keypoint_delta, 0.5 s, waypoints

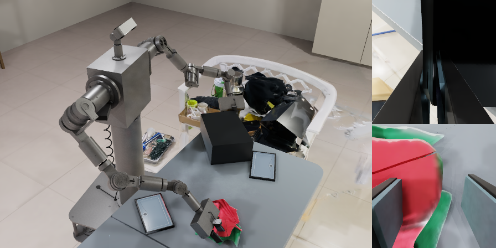R 148 1365 1136, 60 77 -24, -36 0 -93, 45. L 301 1337 1998, 16 60 -78, -98 0 -20, 4. Camera 1406, 0 56 83, 100 0 0

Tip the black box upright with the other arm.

R499480502499501496502501504 L496483500505499500496499499
